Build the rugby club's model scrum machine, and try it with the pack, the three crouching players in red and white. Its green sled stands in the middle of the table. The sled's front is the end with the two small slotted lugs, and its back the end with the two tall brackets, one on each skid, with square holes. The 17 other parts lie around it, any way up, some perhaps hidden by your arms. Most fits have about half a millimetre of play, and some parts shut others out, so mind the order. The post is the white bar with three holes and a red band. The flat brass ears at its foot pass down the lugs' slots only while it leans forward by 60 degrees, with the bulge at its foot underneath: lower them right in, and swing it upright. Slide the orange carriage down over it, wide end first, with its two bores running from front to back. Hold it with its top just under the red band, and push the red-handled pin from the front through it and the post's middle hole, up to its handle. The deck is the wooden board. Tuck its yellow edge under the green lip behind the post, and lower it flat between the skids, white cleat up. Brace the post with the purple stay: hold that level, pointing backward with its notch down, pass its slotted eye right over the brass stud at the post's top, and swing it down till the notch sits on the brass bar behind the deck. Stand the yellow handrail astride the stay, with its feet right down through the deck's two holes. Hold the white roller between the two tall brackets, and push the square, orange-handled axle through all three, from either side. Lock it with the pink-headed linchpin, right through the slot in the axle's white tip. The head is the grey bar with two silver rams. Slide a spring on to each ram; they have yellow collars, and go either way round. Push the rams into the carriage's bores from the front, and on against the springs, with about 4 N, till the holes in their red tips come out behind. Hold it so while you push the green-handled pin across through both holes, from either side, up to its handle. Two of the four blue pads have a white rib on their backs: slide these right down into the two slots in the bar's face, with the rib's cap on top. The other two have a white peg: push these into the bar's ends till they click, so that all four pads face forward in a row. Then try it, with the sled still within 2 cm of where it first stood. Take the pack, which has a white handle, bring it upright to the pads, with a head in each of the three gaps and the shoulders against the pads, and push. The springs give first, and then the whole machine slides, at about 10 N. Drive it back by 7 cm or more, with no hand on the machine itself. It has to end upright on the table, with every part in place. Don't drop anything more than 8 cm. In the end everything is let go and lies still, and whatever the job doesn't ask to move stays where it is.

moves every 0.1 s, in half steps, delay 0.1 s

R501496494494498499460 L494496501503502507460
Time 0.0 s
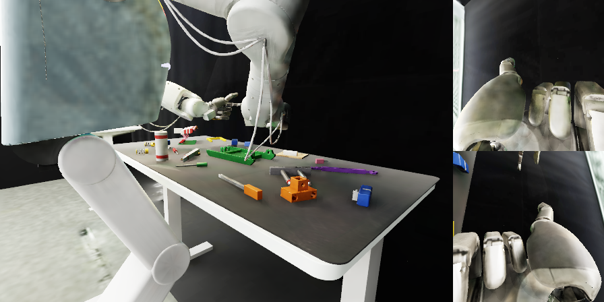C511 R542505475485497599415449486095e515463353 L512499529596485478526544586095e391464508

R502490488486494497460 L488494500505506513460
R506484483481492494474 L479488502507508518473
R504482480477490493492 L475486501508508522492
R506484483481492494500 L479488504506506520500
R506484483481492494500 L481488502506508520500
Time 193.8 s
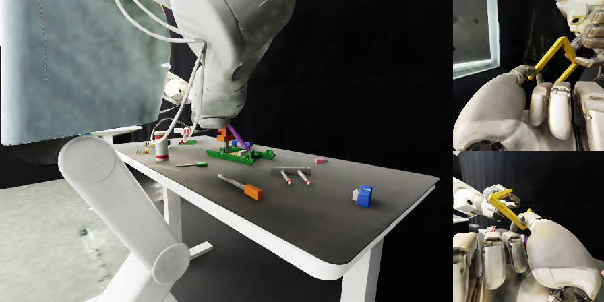C511 R488497454505445584554431452009e499473326 L482479473522463410575565492008e377449514

R500500500500500500494
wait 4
L500500500500500500516
L500500500500500500516
L500500500500500500511
hold
hold
hold
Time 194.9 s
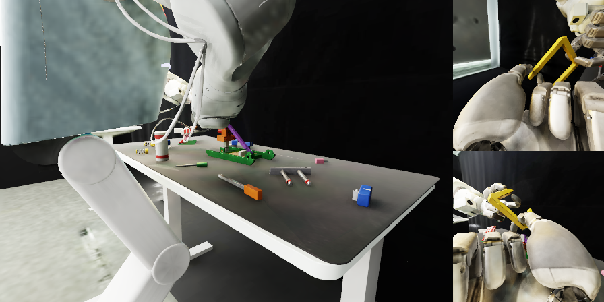C511 R488497454505445584554431452009e499473326 L482479474522463410575565492019e377449514

hold
L500502502
L499502506
L496504507
L496504507
L498504508
L498504508
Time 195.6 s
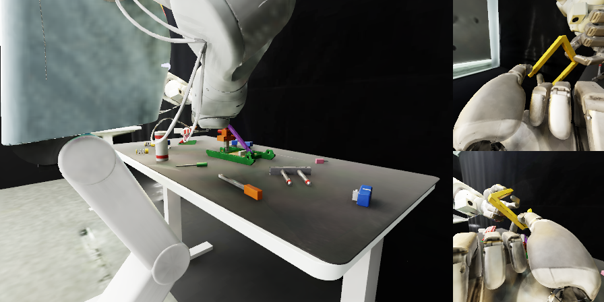C511 R488497454505445584554431452009e499473326 L482480475522463410575565492019e377449514

L496504507
L496504507
L498504508
L498504508
L497504505
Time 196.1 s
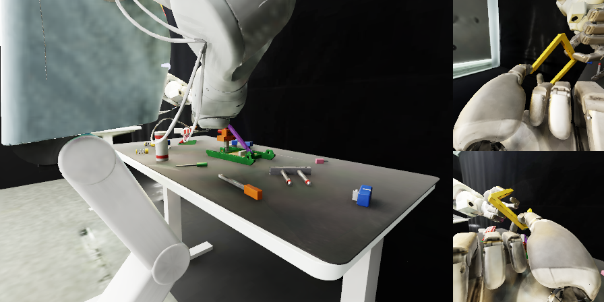C511 R488497454505445584554431452009e499473326 L481481477522463410575565492019e377449514

L497504505
L499504506
L498504508
L496504507
L497502504
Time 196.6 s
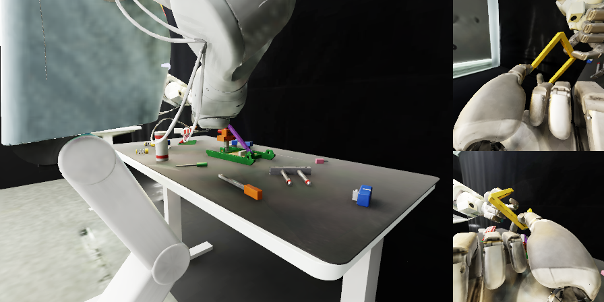C511 R488497454505445584554431452009e499473326 L481481479522463410575565492019e377449514

hold
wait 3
R502488500 L498506508
R502476502 L498512518502500500500
R504472503 L498514520
R504476503 L498512518
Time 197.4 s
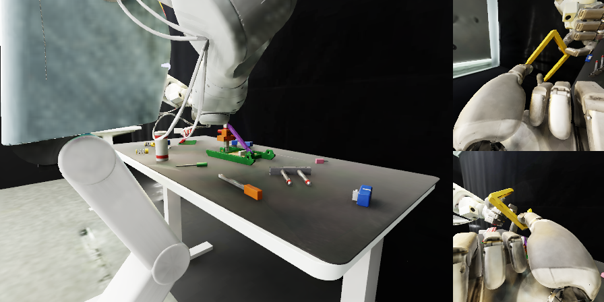C511 R489493455505445583554431452009e500472325 L480483483522464409575566493019e377449514

R504484501501500496494 L503516513504500503500
R502488500501498494494 L508520510505500505500
R502488500499498494494 L510522510507500508500
R502488502500498492494 L510522512507500508500
R502488502500498492494 L510522512505500505500
